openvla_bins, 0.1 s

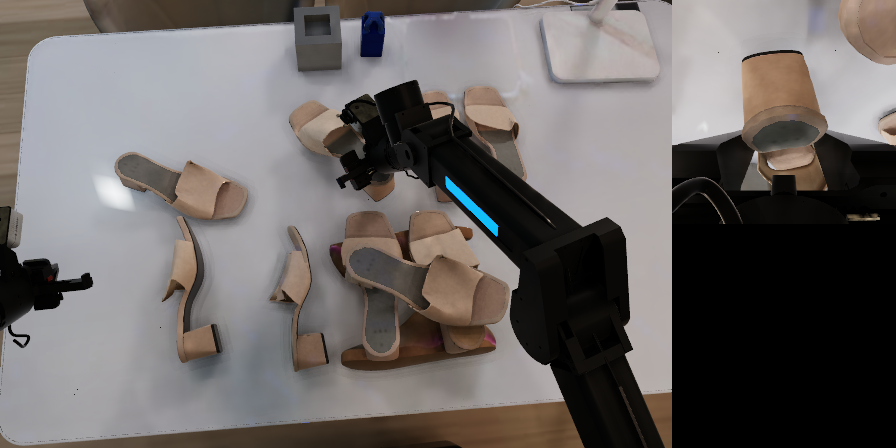R 47 -108 807, -36 -3 93, -81 50 -30, 49. L -370 61 604, -4 -22 97, -99 11 -2, 0. Camera 804, 0 -32 -95

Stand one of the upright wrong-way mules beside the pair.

135 129 129 127 136 150 20 128 128 128 128 128 128 0
